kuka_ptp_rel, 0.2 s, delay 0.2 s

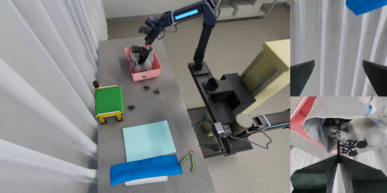R joints -31 94 65 -31 5 6, 334 -475 240, 38 -32 -87, 62 78 -2, 4. L joints -1 4 0 -2 0 -5, 247 251 290, 99 -1 -10, 0 100 -9, 86. Camera 514 405 934, -10 -53 -84, -98 19 0

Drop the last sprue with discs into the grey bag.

R: PTP_REL {A1 -1.05, A2 -0.15, A3 -0.51, A4 0.32, A5 -0.32, A6 -0.78}
R: GRIP(0.0)
